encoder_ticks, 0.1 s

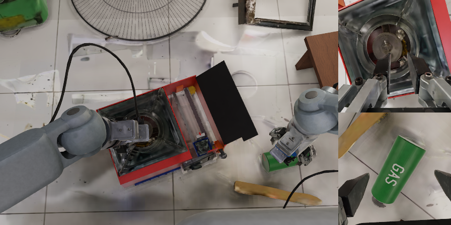R joints 8 37 -91 97 -10 -9 -53, 298 -284 124, -13 -5 -99, 74 67 -13, 86. L joints 33 -29 37 -114 -2 41 38, 341 149 199, 19 -29 -94, -98 -6 -18, 22. Camera 105 62 1183, 30 -1 -96, -2 -100 0
2144,2464,1016,3157,1933,1950,1445,86,2426,1716,2464,746,2026,2513,2485,22

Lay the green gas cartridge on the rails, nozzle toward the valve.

2105,2469,1051,3132,1983,1877,1456,86,2426,1716,2464,746,2026,2513,2485,21
